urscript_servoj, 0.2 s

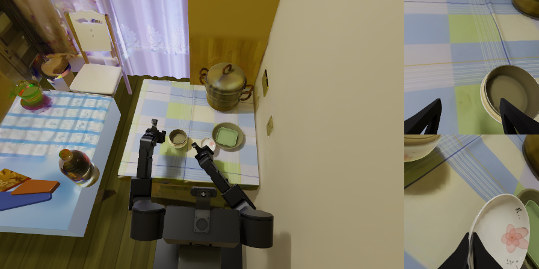R joints -26 2 41 -85 12 -1 58, 522 16 68, 80 13 -58, 48 -73 49, 3. L joints 27 -18 0 94 27 -5 -68, 561 274 171, 78 -18 -60, -17 -98 8, 59. Camera -175 12 1317, 54 1 -84, 6 -100 3
servoj([-0.4461, 0.0378, 0.7108, -1.4913, 0.2174, -0.0096, 1.0089]) # right
rq_move(247) # right
servoj([0.4733, -0.3208, -0.0021, 1.6325, 0.4745, -0.0842, -1.1873]) # left
rq_move(103) # left

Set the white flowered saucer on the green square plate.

servoj([-0.4494, 0.0388, 0.7080, -1.4878, 0.2153, -0.0090, 1.0088]) # right
rq_move(255) # right
rq_move(101) # left
